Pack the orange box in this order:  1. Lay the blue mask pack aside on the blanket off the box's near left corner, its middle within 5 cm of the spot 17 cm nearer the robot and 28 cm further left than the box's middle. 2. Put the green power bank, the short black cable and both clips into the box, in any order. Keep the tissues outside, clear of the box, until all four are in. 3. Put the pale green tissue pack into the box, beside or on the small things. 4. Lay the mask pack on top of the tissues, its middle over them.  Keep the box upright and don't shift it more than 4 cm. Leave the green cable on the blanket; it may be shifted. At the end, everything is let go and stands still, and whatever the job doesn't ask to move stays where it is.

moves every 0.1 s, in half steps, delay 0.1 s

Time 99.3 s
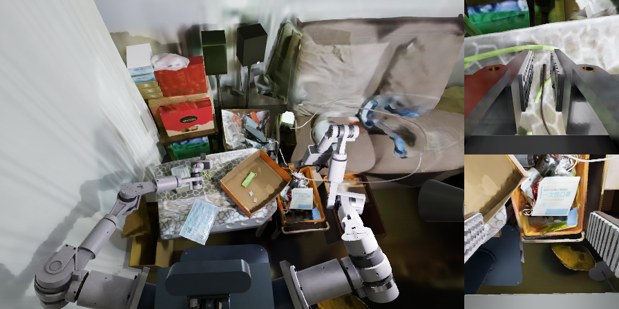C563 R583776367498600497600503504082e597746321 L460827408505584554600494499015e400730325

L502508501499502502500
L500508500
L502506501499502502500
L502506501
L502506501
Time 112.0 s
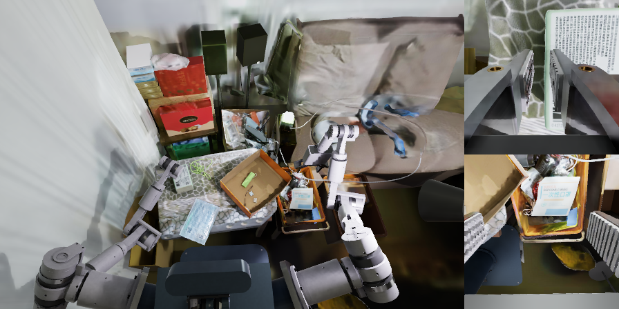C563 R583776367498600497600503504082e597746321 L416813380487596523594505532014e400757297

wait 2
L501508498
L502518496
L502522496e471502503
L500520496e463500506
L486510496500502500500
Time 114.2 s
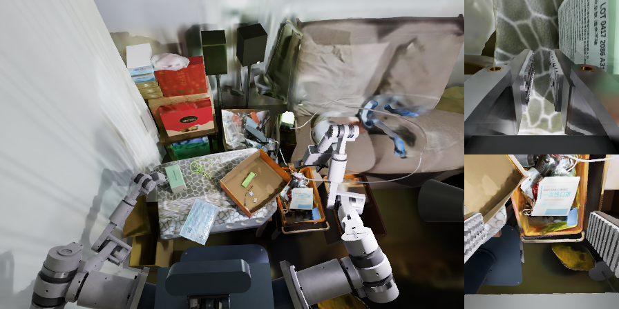C563 R583776367498600497600503504082e597746321 L403826374508595529593482531014e370763284

L482484497500500504500
L488480497
L494476500504500506500
L496476500511500511500
L500478500515500511500
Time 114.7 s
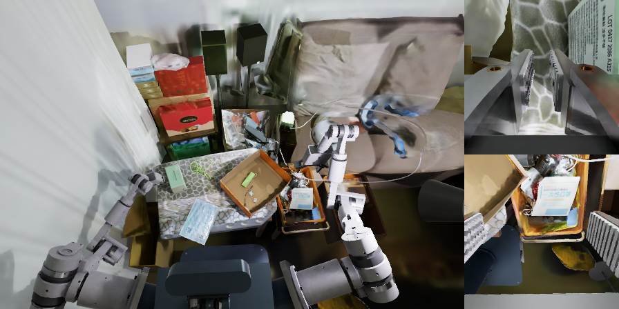C563 R583776367498600497600503504082e597746321 L399820374503594534594486531014e367762283

L501478498514498512500
L501478498514498512500e496502490
L502476501514498512500e493500491
L500476500515500515500
L502476501516500513500
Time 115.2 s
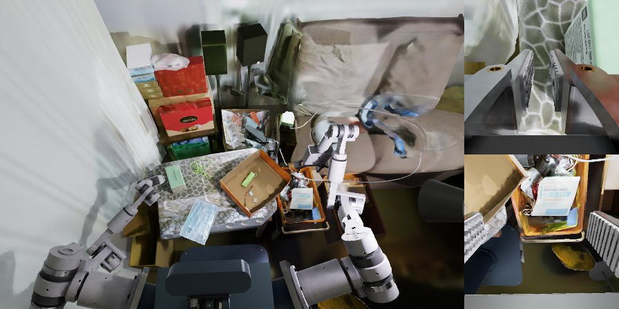C563 R583776367498600497600503504082e597746321 L399814375490588547595494531014e367763279

L510486498515498511540
L518492494513500510540
L523498492512500507540e500502489
L525502493511500505536e497500492
L523502492511502505524
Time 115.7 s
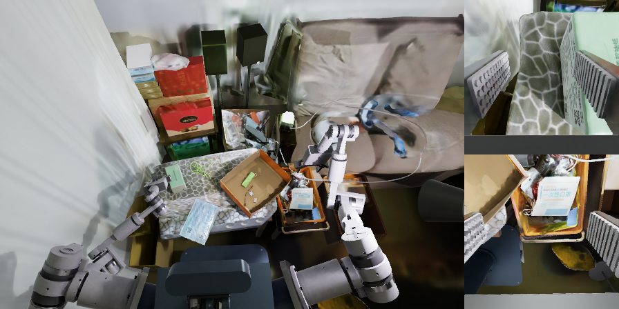C563 R583776367498600497600503504082e597746321 L404811373483580558595498531066e369765275

L525502493509500504514
L520504493509500504504
L522504494509500504500
L513502495505500504500e494496508
L513502495506500502500e490494513
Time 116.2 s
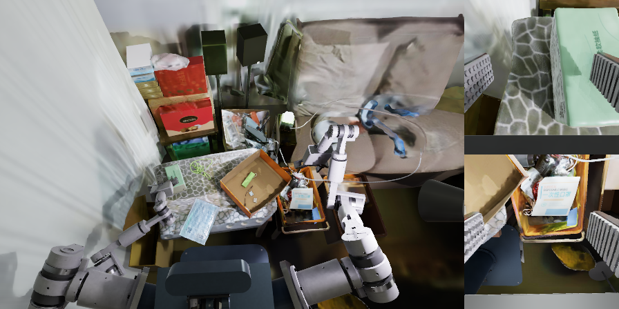C563 R583776367498600497600503504082e597746321 L410813371481575564595499531079e371766272

L516500498507500503500
L514500497507500503500
L512500496507500503500
L513504495e499498508
L512502496504500502500e496496514
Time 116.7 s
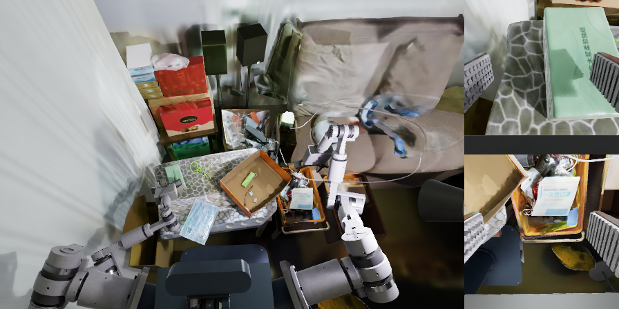C563 R583776367498600497600503504082e597746321 L413813371478570568595499531079e371766273

L512498498506500502500
L510500498506500502500
L510502498
L510502498504500502500e496496514
L507500499e496494516
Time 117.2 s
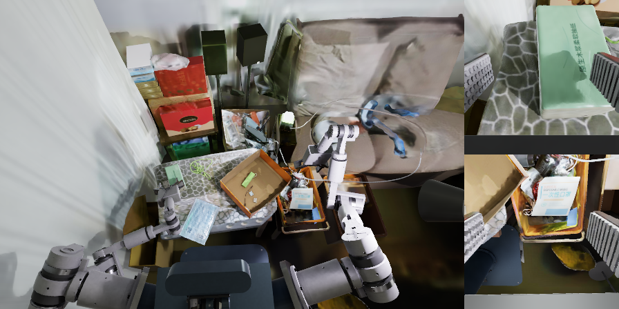C563 R583776367498600497600503504082e597746321 L415812370477566571595499532079e372765274

L509500499504502502500
L504500500
L503500497502500501500
L510492502
L516488504e508492527
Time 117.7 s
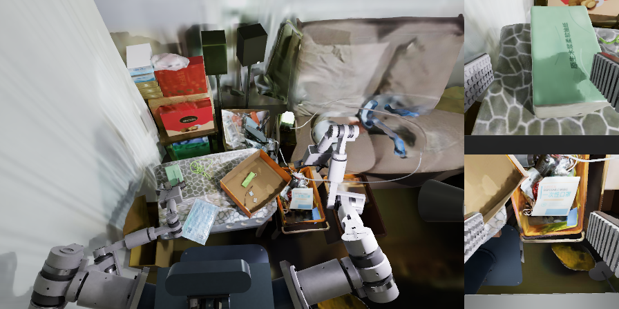C563 R583776367498600497600503504082e597746321 L416812370476564573595500532079e372765276

L509492504e501492524
L506496502
hold
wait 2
L506504507500496500500
L511508511500494500500
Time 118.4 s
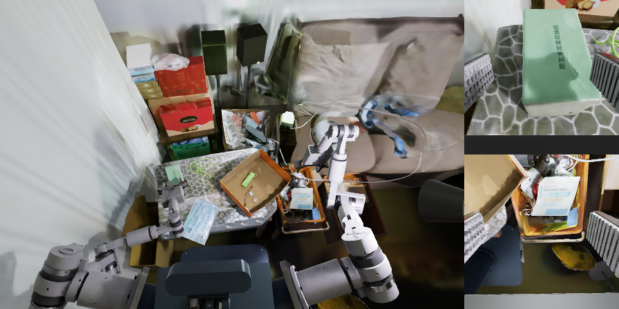C563 R583776367498600497600503504082e597746321 L417811371475564572595500533079e374764279

L514508512500494500500
L516508513500494500500
L512510512e514492530
L510514508500496500500e507490529
L507514505
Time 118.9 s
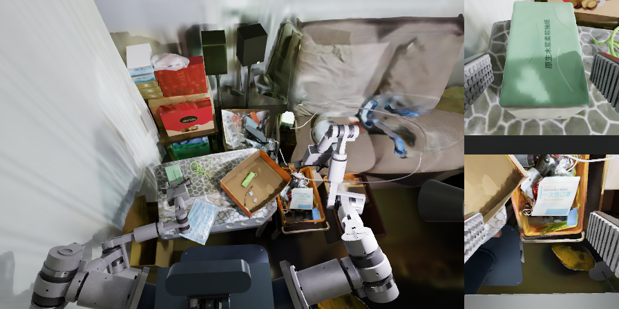C563 R583776367498600497600503504082e597746321 L422814374472564571593500537079e379764283

L504514502
L500512500
L498512499
L500512500e491492516
L500512500e492492520
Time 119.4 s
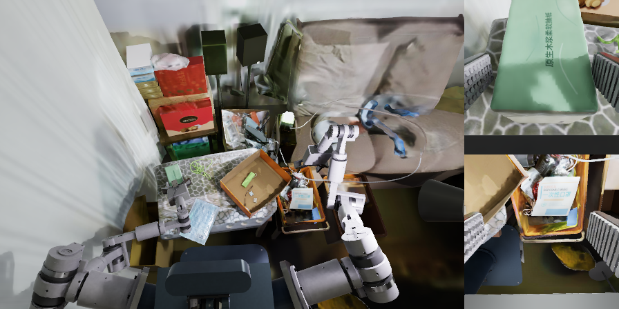C563 R583776367498600497600503504082e597746321 L422819374472565570593499538079e379763285

L502506501
L500506500
L500508500
L500508500
L500508500e495494513
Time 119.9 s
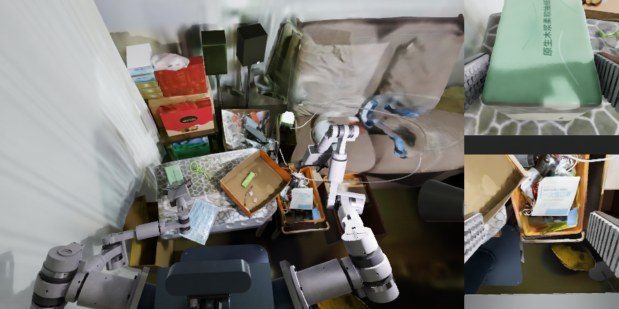C563 R583776367498600497600503504082e597746321 L422820374471564571593500538079e378762287

L500506500e494492515
L500504500
L500502500500500500492
L500500500500500500492
L500500500500500500484
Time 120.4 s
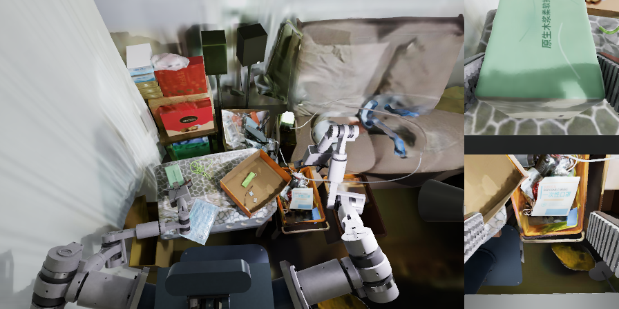C563 R583776367498600497600503504082e597746321 L422821374472564571593499538072e378761288

L500500500500500500484
L500500500500500500484
L500500500500500500484
L500500500500500500492
L500500500500500500492
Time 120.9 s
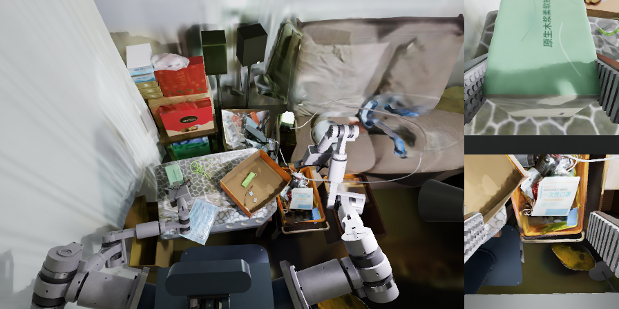C563 R583776367498600497600503504082e597746321 L422821374472564571593499537066e378761288

L500490500500500500492
L500478500
L500486500
L499496502
hold
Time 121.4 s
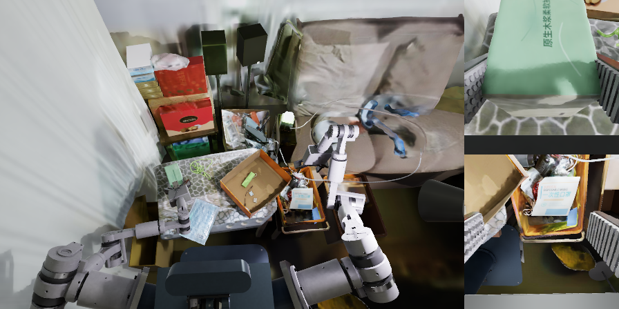C563 R583776367498600497600503504082e597746321 L422819374472565571593499538066e378761289

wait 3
L515474517501506498490e499496508
L538412555503516493490e496488524
L549362581506522490490e495482537
L535380567508518490490e498484532
L514446530504508495490e497494512
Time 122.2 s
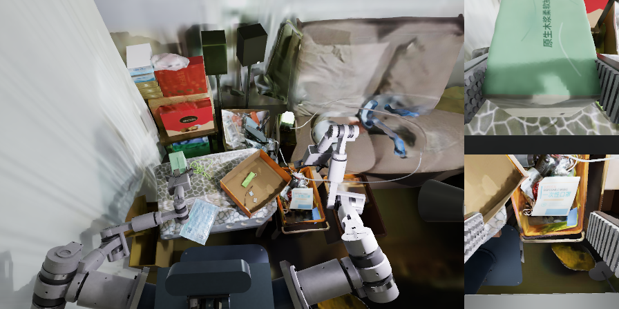C563 R583776367498600497600503504082e597746321 L430796387486563577597493524066e377759293

L502490505
hold
hold
hold
L535498504499508497490e511496511
L631496509498530495490e539480540
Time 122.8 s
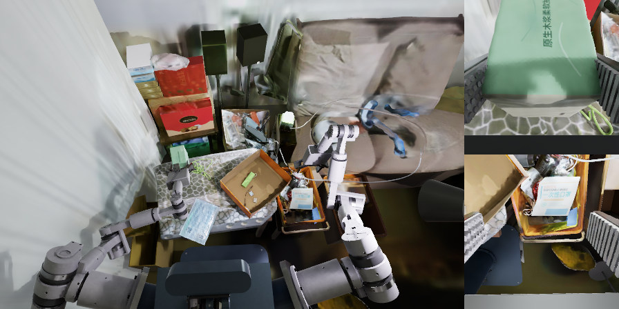C563 R583776367498600497600503504082e597746321 L432795388488564576597493522066e381755298

L736490506498556495490e573458574
L801480485500572496490e600434592
L810472458500576500490e615414594
L778468441501572503490e618402582
L725468438504562506490e606402562
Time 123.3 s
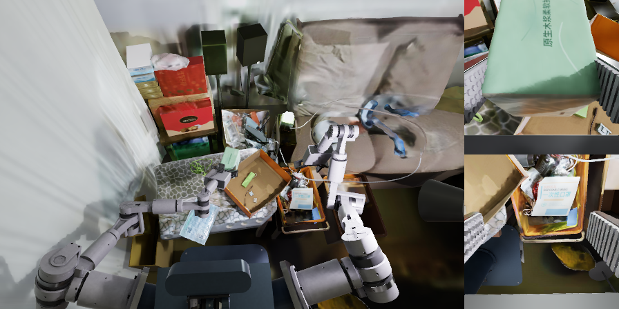C563 R583776367498600497600503504082e597746321 L506792380537565566591489460066e400741315

L660474450506546507490e585416540
L590480471506526502490e552448520
L532490490502510501490e519480506
L506494500
hold
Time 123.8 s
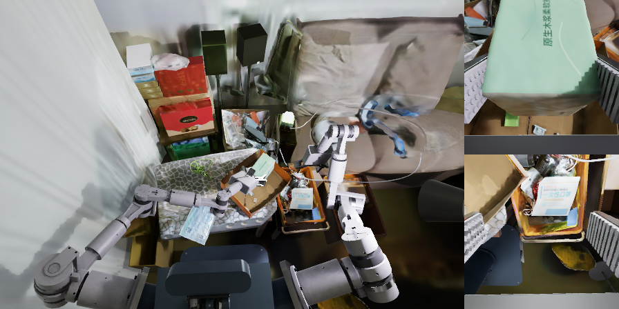C563 R583776367498600497600503504082e597746321 L529788373549565558580493440066e415728322

hold
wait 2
L503508499e502502496
L509528495498508504490e503508493
L516552487498518506490e504512491
L521570485498524506490e505516487
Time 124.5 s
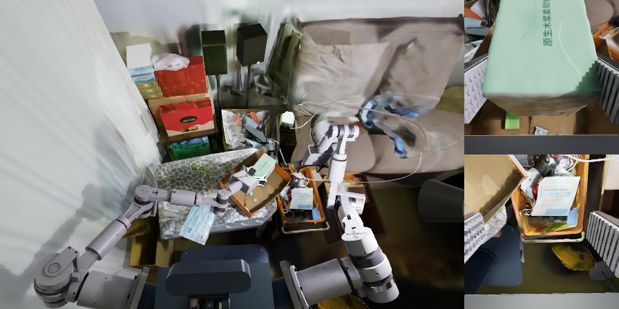C563 R583776367498600497600503504082e597746321 L531793372552566554576494435066e415729321

L520582484500526506490e508520482
L520582482500528504490e508522480
L518576484501530503490e509522478
L514566486504526502490e508520480
L510552491505522498490e508518480
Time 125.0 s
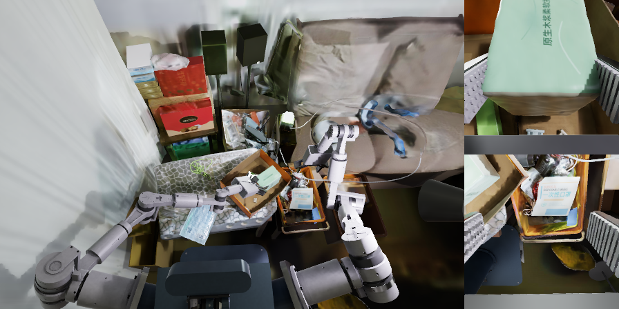C563 R583776367498600497600503504082e597746321 L537813368563567539555497417066e417734317

L507540494506520496490e505516483
L507528494505516498490e504512486
L502514501504508500490e504508491
L501504498e499504497
hold
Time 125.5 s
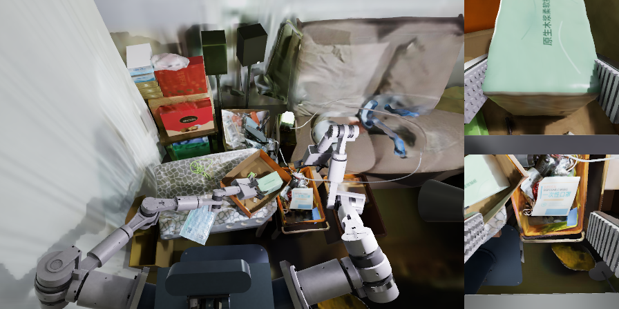C563 R583776367498600497600503504082e597746321 L538820367568565534544500410066e419737313

hold
hold
hold
L500500500500500500515
L500500500500500500515
L500500500500500500512
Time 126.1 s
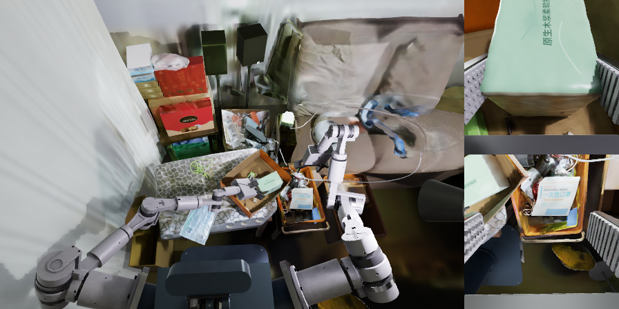C563 R583776367498600497600503504082e597746321 L538819367568564534544500410075e419737313

L500500500500500500505
hold
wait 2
L500492500
L500482500
L499478502
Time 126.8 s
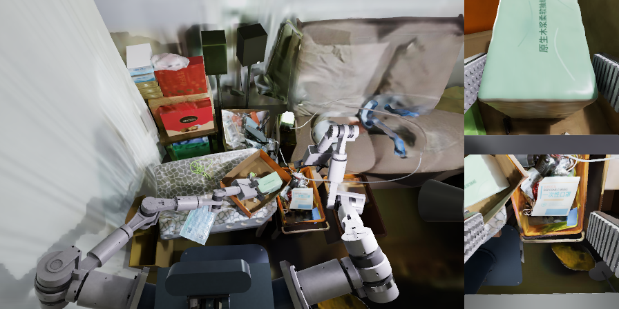C563 R583776367498600497600503504082e597746321 L539818366569564533544500410078e418736314

L500478500
L499478502
L499478502
L502486501
L502496501
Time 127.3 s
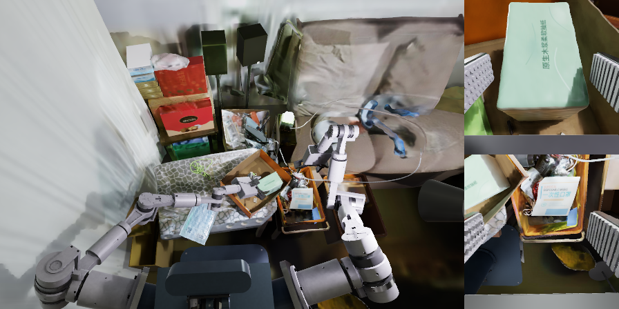C563 R583776367498600497600503504082e597746321 L539812366569564534544500410078e416734317

hold
hold
L497500497502502501500e497498503
L493500486508506508500e492492510
L485498474515510515500e488484519
L477492467524514516500e482474527
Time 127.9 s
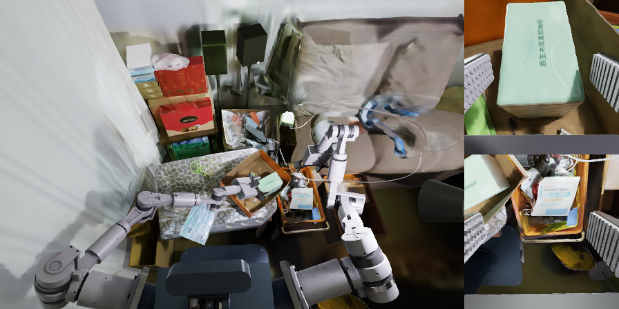C563 R583776367498600497600503504082e597746321 L538812363567566535540508409078e414732320

L468484463530516517500e478468532
L459478457532518516500e475464535
L455468453534518512500e473460534
L454460450533516505500e473458532
L454452448529516499500e474458530
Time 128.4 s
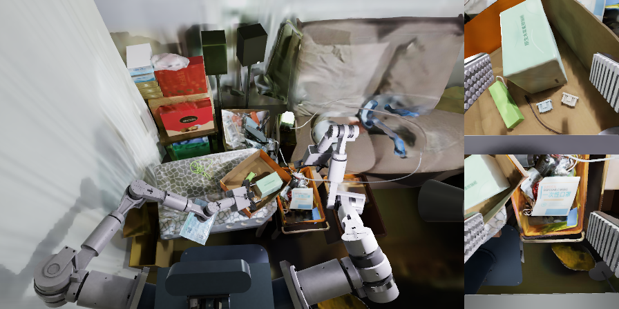C563 R583776367498600497600503504082e597746321 L527804351565561545525539411078e408723328

L458452445521514496500e476462527
L464454452516512494500e481466520
L471464462509508493500e485474515
L483478478507504494500e492486510
L493492495e497494503
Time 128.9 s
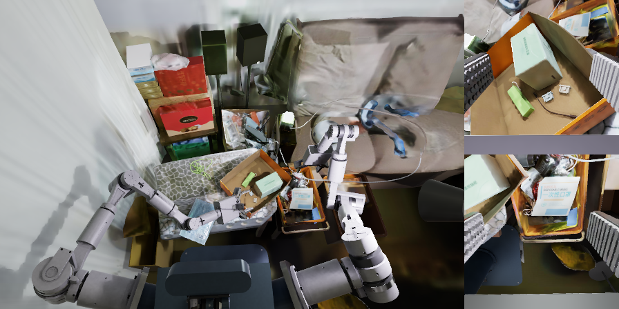C563 R583776367498600497600503504082e597746321 L519794340573551547519550416078e403715333

hold
hold
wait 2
L489516500501500503500e497510497
L462556497508496506500e491544481
L429598483518490508500e484588456
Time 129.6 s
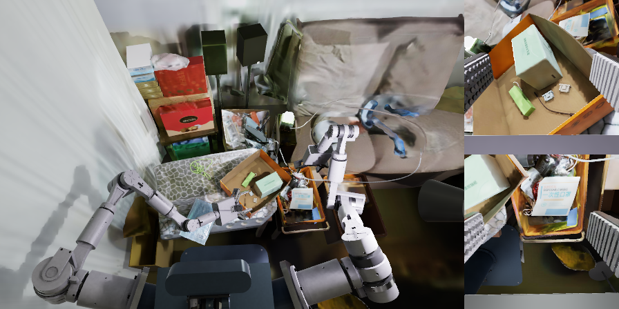C563 R583776367498600497600503504082e597746321 L515798341571549550520554418078e402721329

L407622452522490509500e477618432
L398620416525494508500e471626414
L404602382524498506500e471620399
L419576373519500501500e475602399
L439546386513502499500e480576414
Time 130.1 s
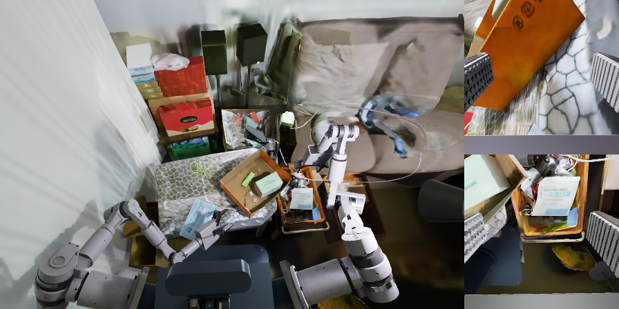C563 R583776367498600497600503504082e597746321 L490824320566539564521573435078e396745312

L461526421506502500500e487544443
L486512466e497518477
L499502493
hold
hold
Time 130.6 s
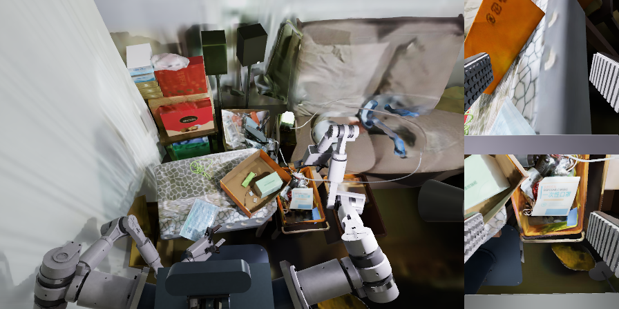C563 R583776367498600497600503504082e597746321 L486827310567537565520574436078e393755300

hold
L488508504506496502500e496508488
L456524507516490509500e488526460
L418540505529484519500e477542432
L388546492537480526500e471552403
L372538475541478532500e468550385
L368524453542480535500e469544377
